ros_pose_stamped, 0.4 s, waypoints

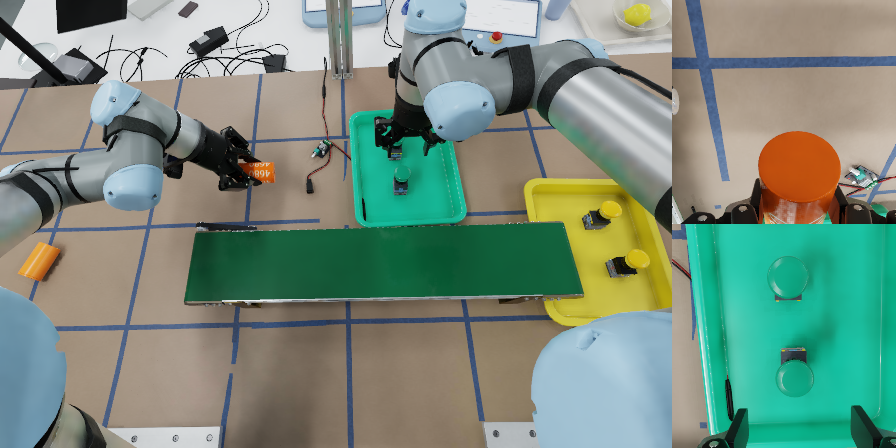R 630 -131 158, 0 0 -100, 1 -100 0, 71. L 622 197 113, 12 -47 -87, 99 5 11, 46. Camera 184 -18 792, 41 5 -91, -1 -100 -6
right_pose: {position: {x: 0.6296, y: -0.1311, z: 0.1578}, orientation: {x: 1.000, y: 0.003, z: -0.002, w: 0.001}}
right_gripper: {position: 0.0712}
left_pose: {position: {x: 0.6217, y: 0.1969, z: 0.1131}, orientation: {x: 0.677, y: 0.692, z: -0.130, w: 0.216}}
left_gripper: {position: 0.0461}

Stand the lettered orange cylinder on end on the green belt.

right_pose: {position: {x: 0.6296, y: -0.1311, z: 0.2198}, orientation: {x: 1.000, y: 0.006, z: -0.002, w: 0.001}}
left_pose: {position: {x: 0.5636, y: 0.1813, z: 0.1751}, orientation: {x: 0.780, y: 0.597, z: -0.026, w: 0.185}}
left_gripper: {position: 0.0060}
